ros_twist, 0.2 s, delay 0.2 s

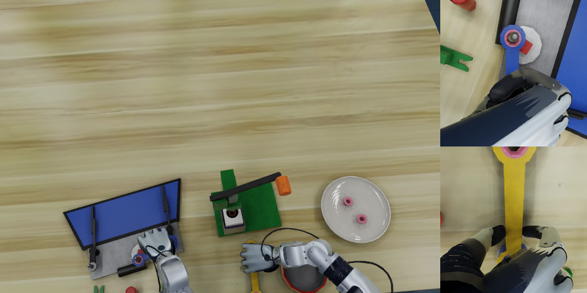R 199 -27 15, 10 6 -99, -3 100 6, 16, tips 10 80 134, 12 108 133, -1 78 86, -15 79 84, -29 84 78. L 252 213 66, 2 12 -99, 89 45 7, 28, tips -6 79 133, -8 120 132, 4 82 83, 18 84 81, 32 88 73. Camera 71 45 1030, 43 0 -90, -5 -100 -2

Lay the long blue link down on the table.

right_twist: {linear: {x: 0.001, y: 0.002, z: 0.002}, angular: {x: 0.00, y: 0.00, z: 0.00}}
right_gripper: {position: 0.053}
right_thumb: {thumb_x: 0.005, thumb_y: -0.015, thumb_z: 0.006}
right_index: {index_x: 0.002, index_y: 0.010, index_z: 0.003}
right_middle: {middle_x: 0.000, middle_y: 0.000, middle_z: 0.000}
right_ring: {ring_x: 0.000, ring_y: 0.000, ring_z: 0.000}
right_little: {little_x: 0.000, little_y: 0.000, little_z: 0.000}
left_twist: {linear: {x: 0.000, y: 0.000, z: 0.000}, angular: {x: 0.00, y: 0.00, z: 0.00}}
left_gripper: {position: 0.032}
left_thumb: {thumb_x: 0.000, thumb_y: 0.000, thumb_z: 0.000}
left_index: {index_x: 0.000, index_y: 0.000, index_z: 0.000}
left_middle: {middle_x: 0.000, middle_y: 0.000, middle_z: 0.000}
left_ring: {ring_x: 0.000, ring_y: 0.000, ring_z: 0.000}
left_little: {little_x: 0.000, little_y: 0.000, little_z: 0.000}
